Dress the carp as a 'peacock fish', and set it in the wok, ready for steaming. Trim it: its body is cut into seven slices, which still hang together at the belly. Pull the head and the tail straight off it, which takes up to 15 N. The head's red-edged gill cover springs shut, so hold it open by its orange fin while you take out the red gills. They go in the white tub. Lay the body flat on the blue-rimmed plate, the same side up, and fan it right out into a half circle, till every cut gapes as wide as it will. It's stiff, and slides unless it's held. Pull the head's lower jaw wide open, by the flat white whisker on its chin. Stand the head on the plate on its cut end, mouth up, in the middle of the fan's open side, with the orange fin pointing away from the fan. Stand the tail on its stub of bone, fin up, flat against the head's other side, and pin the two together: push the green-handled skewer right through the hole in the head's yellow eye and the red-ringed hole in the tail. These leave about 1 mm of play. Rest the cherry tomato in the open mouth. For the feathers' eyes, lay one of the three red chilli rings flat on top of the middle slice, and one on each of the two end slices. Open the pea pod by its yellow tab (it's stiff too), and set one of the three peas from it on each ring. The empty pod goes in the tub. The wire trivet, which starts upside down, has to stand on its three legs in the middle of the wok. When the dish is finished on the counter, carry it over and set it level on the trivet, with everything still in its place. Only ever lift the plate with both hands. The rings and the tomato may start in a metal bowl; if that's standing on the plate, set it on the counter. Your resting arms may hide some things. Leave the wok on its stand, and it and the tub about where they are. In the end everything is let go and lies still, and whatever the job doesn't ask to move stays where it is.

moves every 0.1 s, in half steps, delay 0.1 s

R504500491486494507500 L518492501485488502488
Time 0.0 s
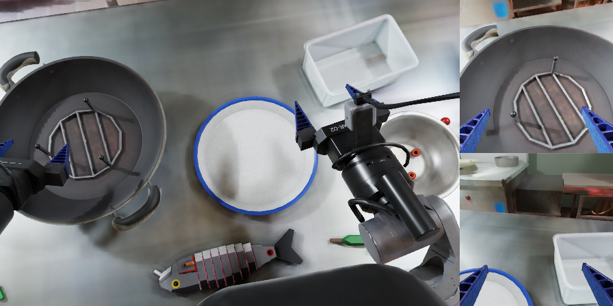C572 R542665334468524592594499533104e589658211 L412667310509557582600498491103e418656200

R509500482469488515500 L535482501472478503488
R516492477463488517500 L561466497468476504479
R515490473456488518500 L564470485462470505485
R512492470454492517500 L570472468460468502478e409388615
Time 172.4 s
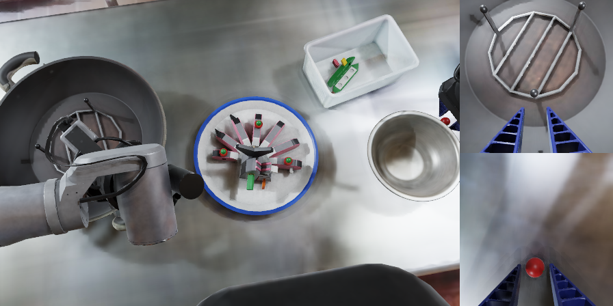C572 R625707337522597512546500411033e608608272 L439682304453579540565501576027e412611257

R496504499500500500495
R496502499500500500490
R500502500500500500490
R498500500500500500490
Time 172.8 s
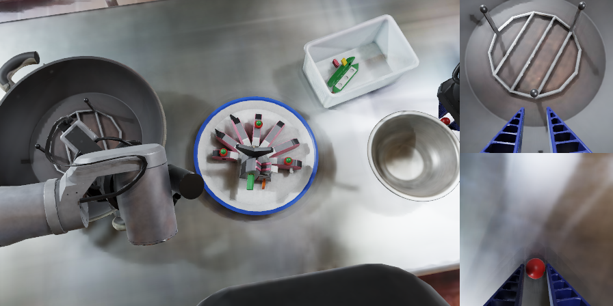C572 R624708337522597512546500411024e608608272 L439682304453579540565501576027e412611257

R498500500500500500490
R498500500500500500490
R500500500500500500495
R500500500500500500495
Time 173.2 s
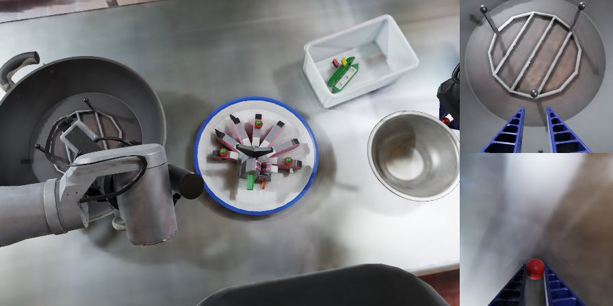C572 R624708336522597512546500411020e608608272 L439682304453579540565501576027e412611257

R500500500500500500495
R500500500500500500505
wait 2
R493468496
R485434492
R465414491503502505500
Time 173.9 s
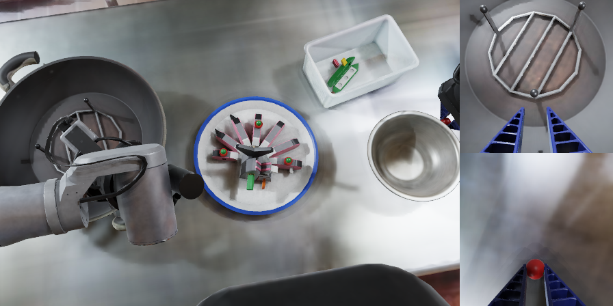C572 R624701335523597511545500411020e611604270 L439682304453579540565501576027e412611257

R442414483504504509500
R418418475506504510500
R402420471506504508500
R389432465506504508500
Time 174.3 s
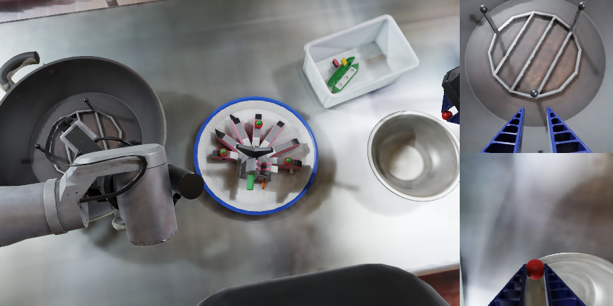C572 R612687331518597513541505409020e616593265 L439682304453579540565501576027e412611257

R387438467508506508500
R384448462507506506500
R382454461509506506500
R378464460508506508500e494506509
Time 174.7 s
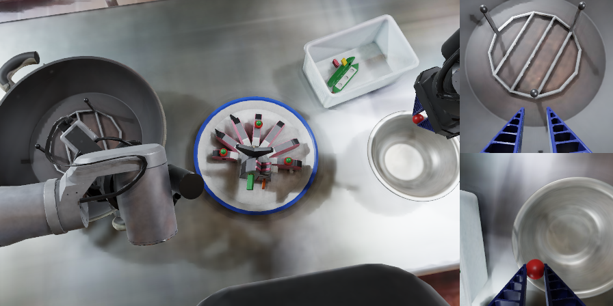C572 R589675324514597517534512407020e618587262 L439682304453579540565501576027e412611257

R380468461509508506500e487516519
R372480459508510508500
R372484459508510508500
R372490461509510506500
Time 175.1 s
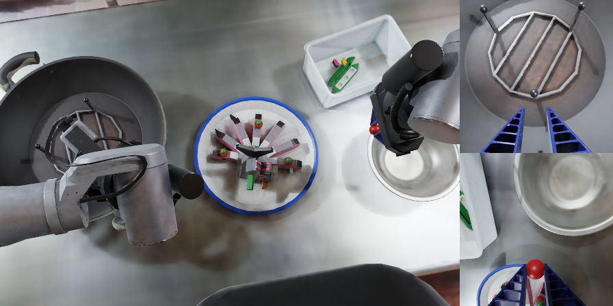C572 R565670316511597522523519405020e614589267 L439682304453579540565501576027e412611257

R372494461509510506500
R372502459508510508500
R376506462510514509500e415548559
R387516465508514510500e412550552
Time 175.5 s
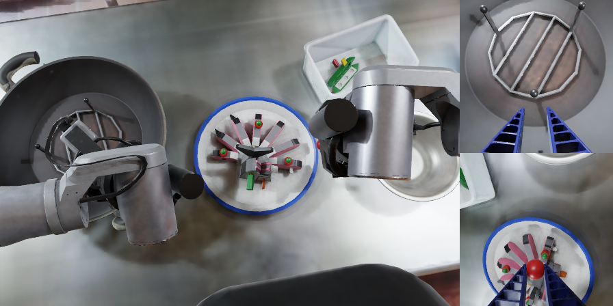C572 R536670307509596528509528404020e599597280 L439682304453579540565501576027e412611257

R394522469508514510500
R421534480508516508500
R437542488506516510500
R468544496504516507500
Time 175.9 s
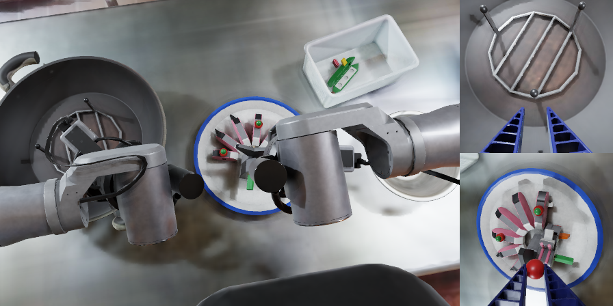C572 R520675303505594533498533406020e586604286 L439682304453579540565501576027e412611257

R484542500503512505500e485514502
R494526500501506502500e496500501
R498508501
R498498501
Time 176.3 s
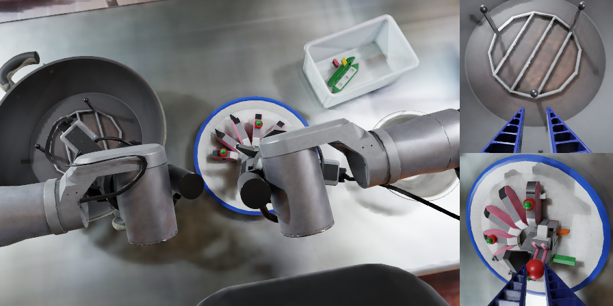C572 R517682303504594534490534407020e582608287 L439682304453579540565501576027e412611257

hold
hold
R497510503
R497520505
R500520502
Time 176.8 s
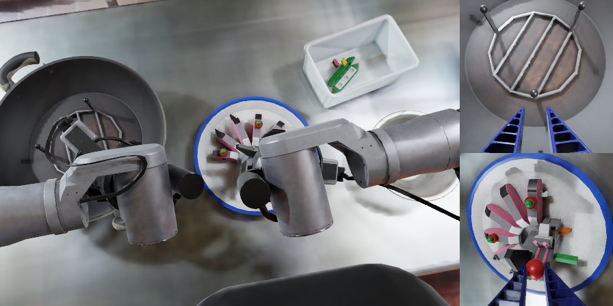C572 R516683304504594535490535407020e582608287 L439682304453579540565501576027e412611257

R500516502498502501500
R500516502
R501516502
R501512502
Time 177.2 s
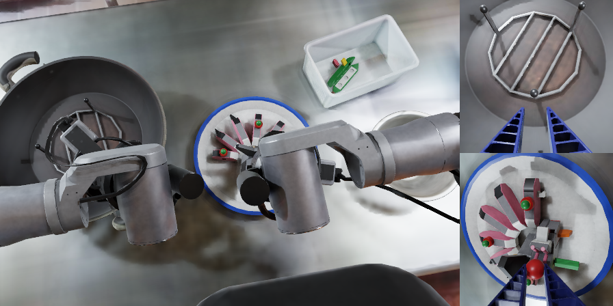C572 R516686305503594534489534407020e582610287 L439682304453579540565501576027e412611257

R500512502
R500514502e496498501
R500514500e496496501
R501506502500500498514
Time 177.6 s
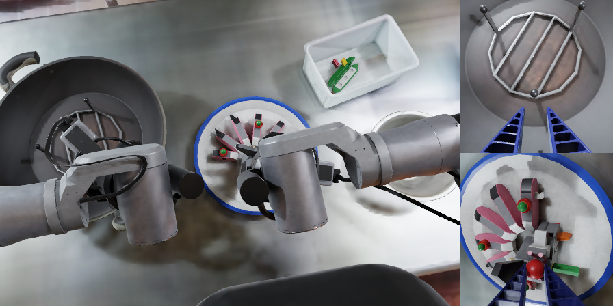C572 R516689305503594534489534407020e582611286 L439682304453579540565501576027e412611257

R501500502500500500507
hold
hold
hold
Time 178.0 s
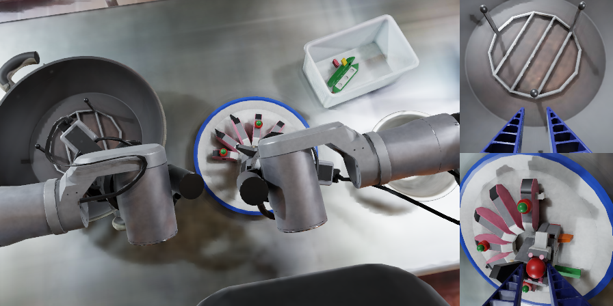C572 R516689305503594534489534407027e582610287 L439682304453579540565501576027e412611257

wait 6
L493512504
L487520509500498500500
L483522508
L492514506e502478507
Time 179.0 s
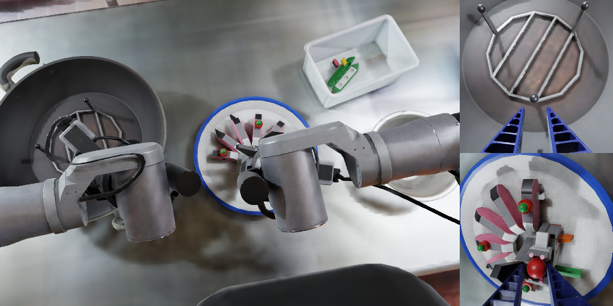C572 R516689305503594534489534407027e582610287 L437684306453579539564500577027e411611256

L493512504e502472509
L492508508
L490510506500498500500
L495510505
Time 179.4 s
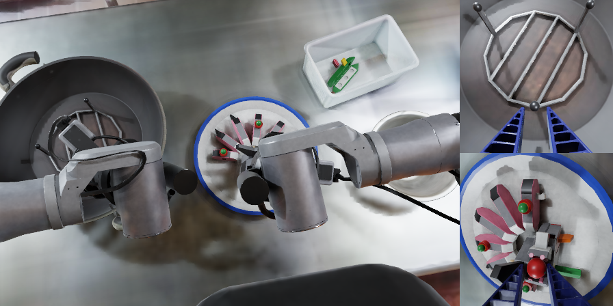C572 R516689305503594534489534407027e582610287 L436686307453579539564500577027e412608257

L495510505e503486505
L495512505e504482507
L492506506
L496504501500498500473
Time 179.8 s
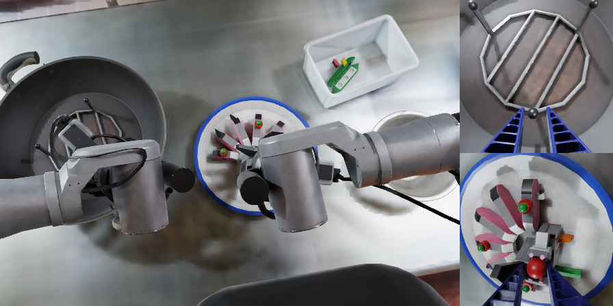C572 R516689305503594534489534407027e582610287 L435688308453579539564500577027e412607258

L498500500500500500473
L500500500500500500486
L500500500500500500493
L502500500500500500493
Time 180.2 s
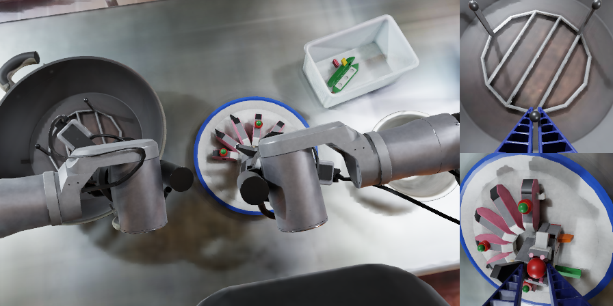C572 R516689305503594534489534407027e583609287 L435689308452579539563500577007e411604257

L502500500500500500493
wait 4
R498470493 L500466500499500496493
R496440484500498500500 L500432500496500491493
R498430493500484500500 L499402489491496479493
R504440501498470501500 L502394469484494467493
R517458521498460501500 L498388452481494460493
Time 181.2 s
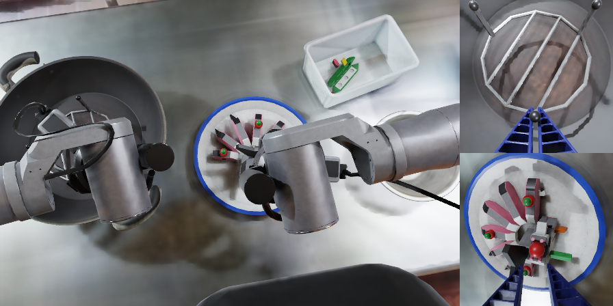C572 R516679302501595532497532405027e585604287 L435676304461587531562500579007e406597253

R526472534498456501500 L497388437481494460493
R537492542500454502500 L495396424481492460493
R540502547501452502500 L496402418480490458493
R544512544502452500500 L493416414478488457493
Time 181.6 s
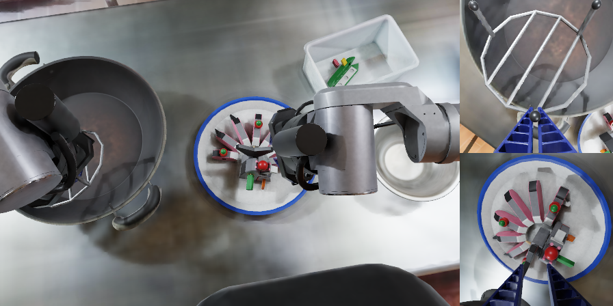C572 R523675310488595529535531412027e598598281 L435652286492599511556496583007e394582234

R542514544506452500500e548504467 L491426413476488457493
R543520540508452500495e541508467 L490448411476488457493
R541522535510452501495 L487464414476488457493
R543524534512452501500 L486490416475488459493
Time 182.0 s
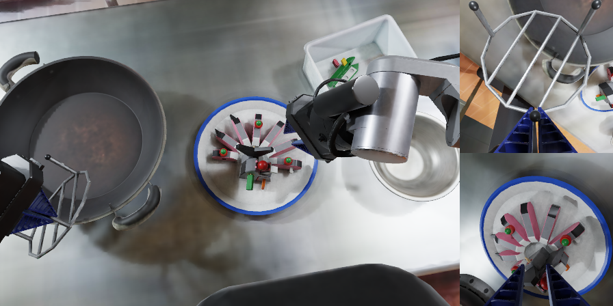C572 R531678318477593528565536434023e608597274 L434640267524597493549494587007e389576216

R543526527513452499500 L487506420477488461493
R544530524515454498500 L487530420475488461493
R540528523516452500500 L488546425475488461493
R542532521517454498500 L487570431473488460493
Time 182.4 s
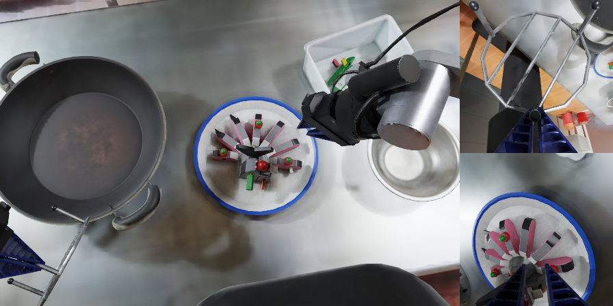C572 R537682322467590527583541463023e612598270 L432643253548586482543495590007e388574205

R542532521519456499500 L489584439474490458493
R535534517521454499500 L491590456477490461493
R534536519521456497500 L493586469480492466493
R526538519523458498500 L496564483486494476493
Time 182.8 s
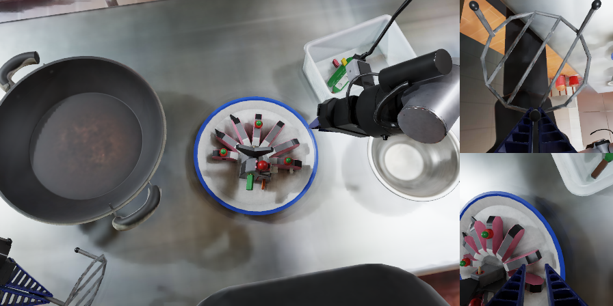C572 R544688326458587527590543502023e615600267 L431660242571564473537498593007e387581208

R517540521525458498500e502540490 L496546491490496483493
R504538516523462500500e498544493 L498520500496496491493
R495532513518470501500 L500508498
R493524511515478500500
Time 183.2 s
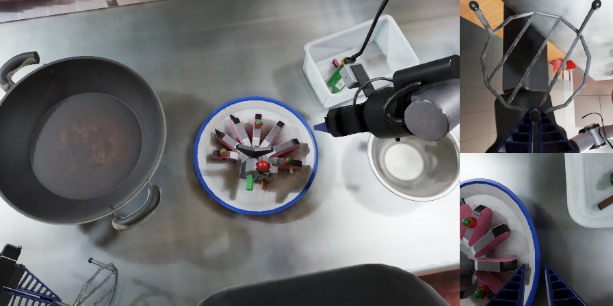C572 R547695329451582529585538536023e616606265 L430667241578555471535500594007e386590214

R494518507511486499500
R495508503504494499500
R496504499
hold
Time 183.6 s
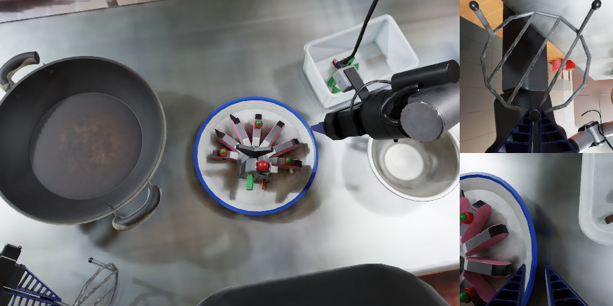C572 R546698331449581529582535546023e615609265 L430667241579555471535499594007e386591214

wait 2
L500510500
L500522500
L493528502500502502493
L487526503501502504493
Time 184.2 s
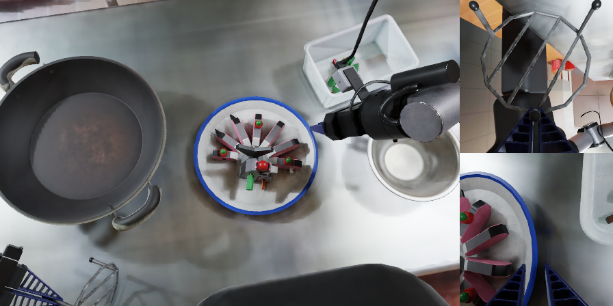C572 R546698331449581529582535546023e615609265 L430670241578555472534499594007e386592214

L475522510502500509493
L464522513503500513493
L457526516506500516493
L459528516506500516493
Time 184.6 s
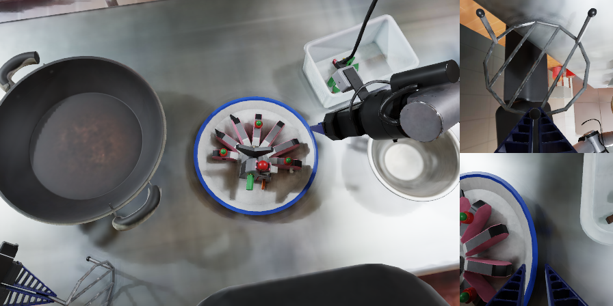C572 R546698331449581529582535546023e615609265 L424674243574561472535500594007e386594216

L461532517506500516493
L463534517507500514493
L463532515506500516493
L461530515506500516493
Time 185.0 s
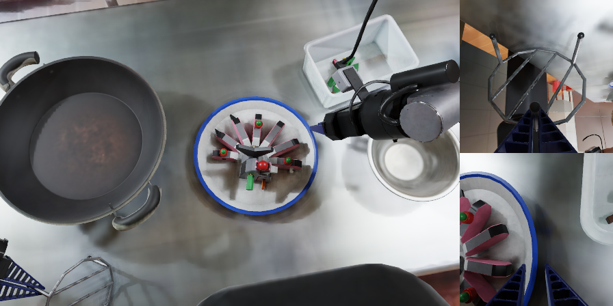C572 R546698331449581529582535546023e615609265 L417680245568568475535500594007e386594217

L461526517506500518493
L459526516505500520493
L463526517508500518493
L459530514508500518493
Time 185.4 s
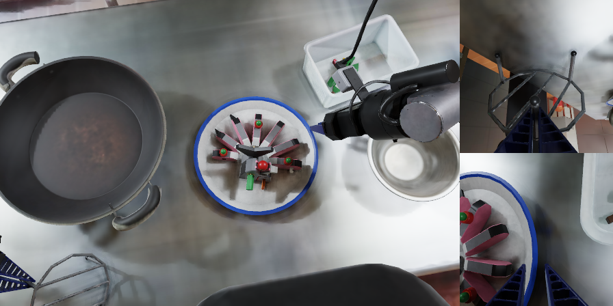C572 R546698331449581529582535546023e615609265 L409684249560577478535500594007e386594217

L462534513507500520493
L466536512507500520493
L471538509506502518493
L473540508506502518493
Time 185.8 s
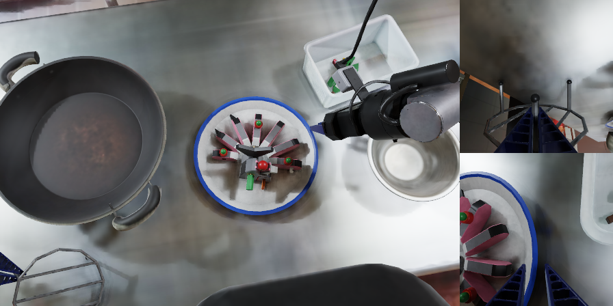C572 R546698331449581529582535546023e615609265 L402691252549586483534499594007e386593217

L478540505504500517493
L487536501503500513493
L489530501503502511493
L496518501502502507493
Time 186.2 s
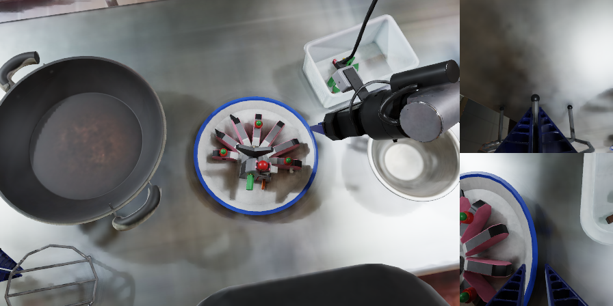C572 R546698331449581529582535546023e615609265 L397698253539591486534500594007e386594217

L498514500501500504493
L497516497501500504493
L495518497500500506493
L497518497
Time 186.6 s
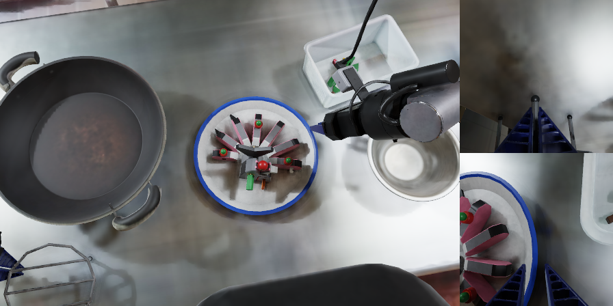C572 R546698331449581529582535546023e615609265 L396701254535593488534500594007e386594217

L496516499501502504493
L496516501503502505493
L496514501
L498508500
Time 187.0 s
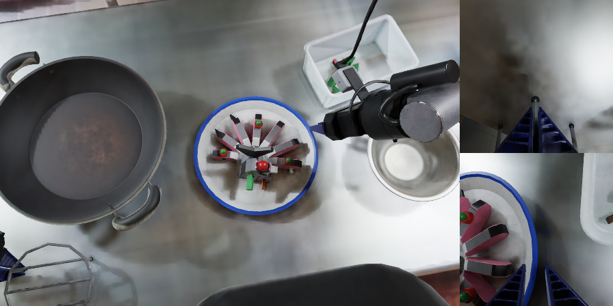C572 R546698331449581529582535546023e615609265 L396703254533594489535499594007e386595217

L499506498
L499504498
L499504498
L499504498
L499504498
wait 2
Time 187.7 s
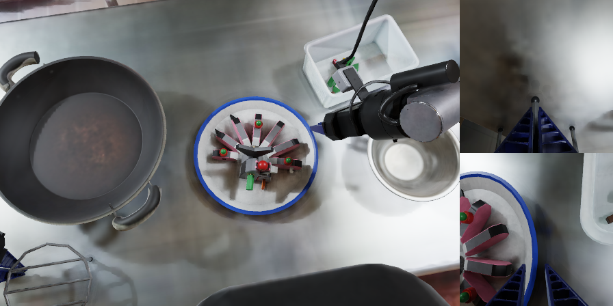C572 R546698331449581529582535546023e615609265 L395704254533594488535499594007e386594216

hold
L500466500
L498430500
L512398509502498492493
L529388518504498483493
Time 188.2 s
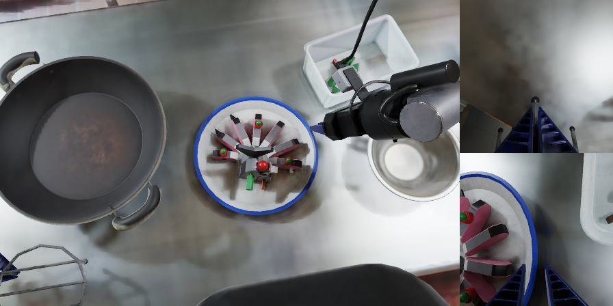C572 R546698331449581529582535546023e615609265 L395695253533594488535500594007e386590214

L541388533504488483493
L546394545503478486493
L542410562501472488493
L527424573498466491493
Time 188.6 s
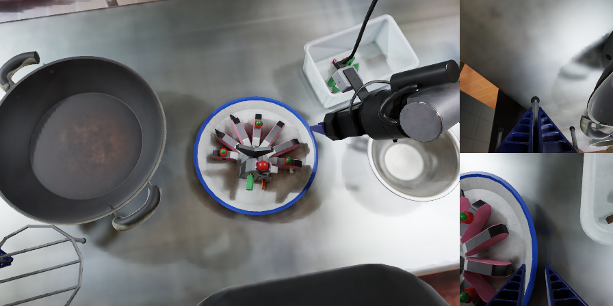C572 R546698331449581529582535546023e615609265 L404673260545589494521496598007e386583211

L514440599499460498493
L508448615498454500493
L505464633498452501493
L501476641497450503493
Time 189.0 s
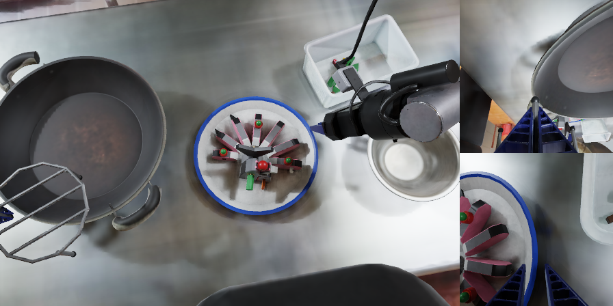C572 R546698331449581529582535546023e615609265 L405664282545589506487500599007e387584218

L507496634499452506493
L506508621500454508493e516536560
L507526586499462506493e510534540
L508534564501466504493
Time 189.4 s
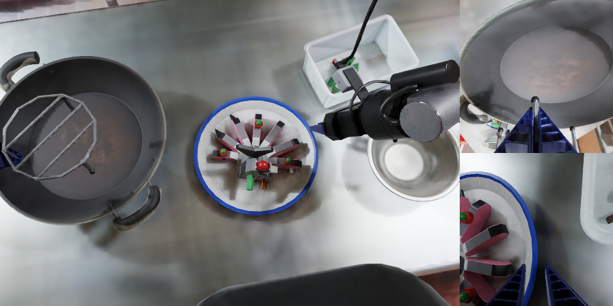C572 R546698331449581529582535546023e615609265 L407667306536592517456501590007e390590229

L502548532499476506493
L507554512500486502493
L504560501500492500493
L502560499
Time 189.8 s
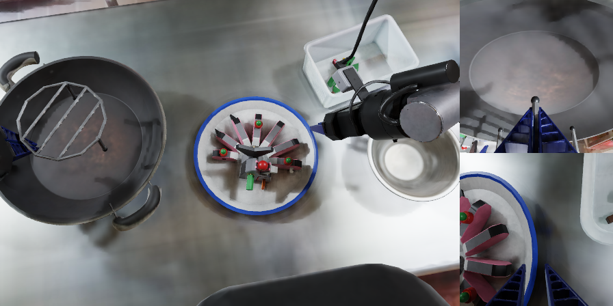C572 R546698331449581529582535546023e615609265 L406677310531593521445499584007e391594231

L504550501
L500542502
L499520504
L501504502
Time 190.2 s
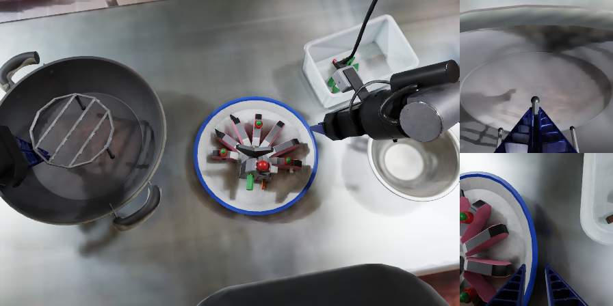C572 R546698331449581529582535546023e615609265 L407687309531593521445500583007e391599233

L501494504
L501494504
L503494505
L503492505
L501494504
L501496502
hold
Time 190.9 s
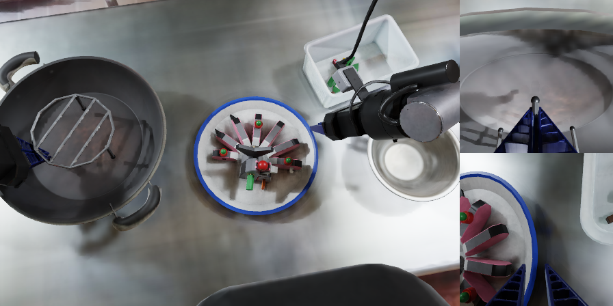C572 R546698331449581529582535546023e615609265 L407688309531593521445500583007e391599233

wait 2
L500504500
L500508500
L500510500
L500512500
L500514500
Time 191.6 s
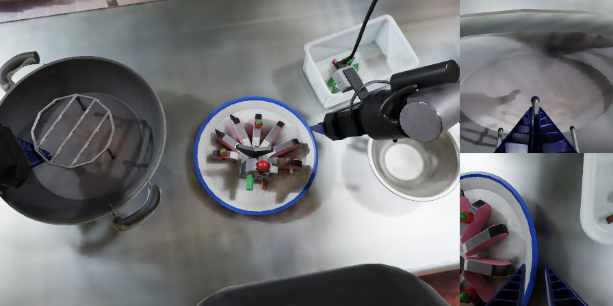C572 R546698331449581529582535546023e615609265 L407688310531593521445499583007e391600233

L500514500
L500512500
L500512498
L500514498
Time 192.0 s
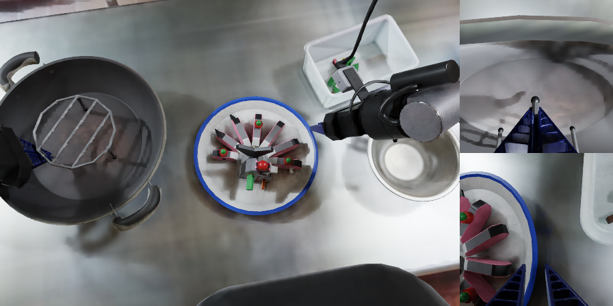C572 R546698331449581529582535546023e615609265 L407690310531593521445499583007e392601233

L500514498
L500512498
L499510496
L499510496
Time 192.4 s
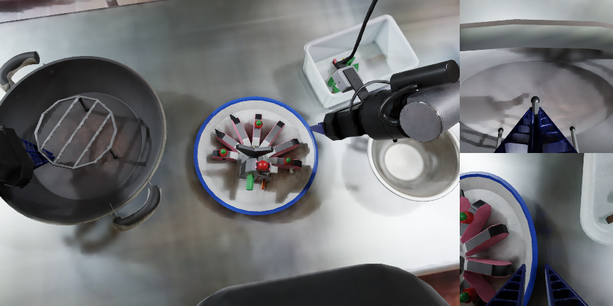C572 R546698331449581529582535546023e615609265 L407691310531592522444499583007e392602234

L499508496
L499508496
L499508496
L499506496
L499506496
L499504496
L500504498498500501514
L500502498498500500514
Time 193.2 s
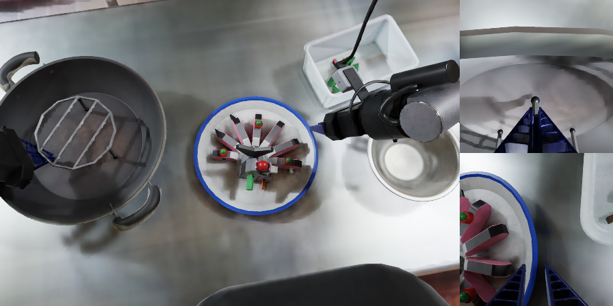C572 R546698331449581529582535546023e615609265 L407692310531593521444499583008e392602234

L500498500500500500511
L499496504
L500498502
hold
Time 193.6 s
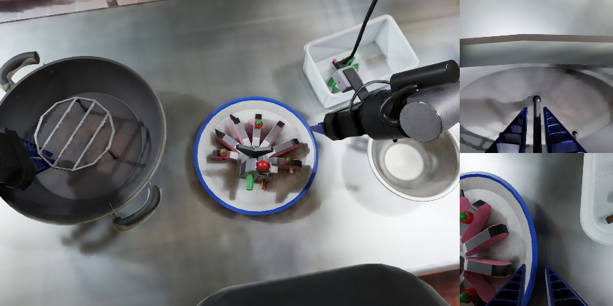C572 R546698331449581529582535546023e615609265 L407693309531593521445500583020e392601233

hold
L489466495
L479434486
L476418488
L484420490
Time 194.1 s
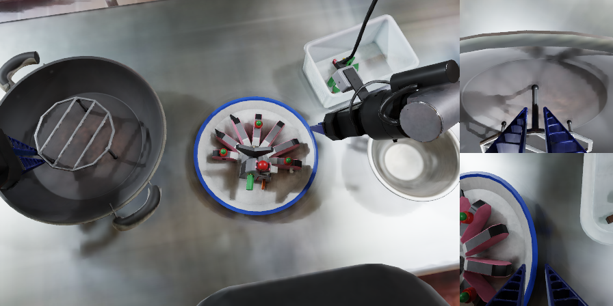C572 R546698331449581529582535546023e615609265 L404684308530593521444500583020e390598231

L492426492503508503500
L497434495506512508500
L520448495509522515500
L538456497514528518500
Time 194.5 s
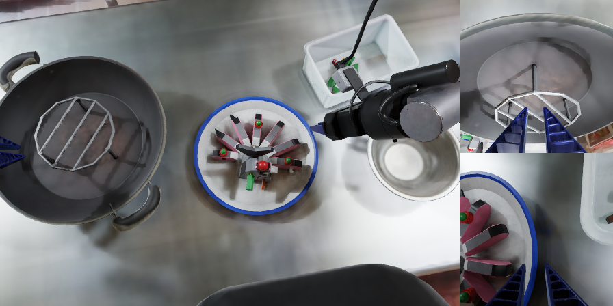C572 R546698331449581529582535546023e615609265 L402670306528594522450495586020e389590227

L574468500517536523500
L599476501518538527500
L632486501518542527500
L640494501518542527500
